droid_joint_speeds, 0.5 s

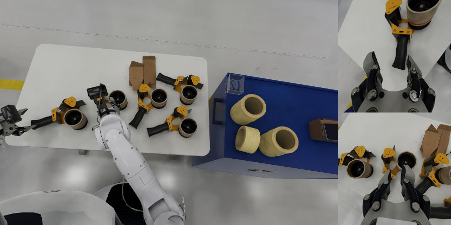R joints -71 -88 58 -104 -88 14 56, 469 -7 165, 72 27 -64, 33 -94 -3, 25. L joints 83 -36 -80 -86 83 -43 5, 420 339 103, 53 -55 -64, -84 -46 -30, 68. Camera 154 -205 934, 34 -8 -94, -3 -100 8

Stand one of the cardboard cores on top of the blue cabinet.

[0.16, -0.28, -0.20, 0.38, -0.12, 0.07, 0.05, 0.79, -0.41, 0.13, 0.41, 0.15, 0.18, -0.24, 0.14, 0.41]
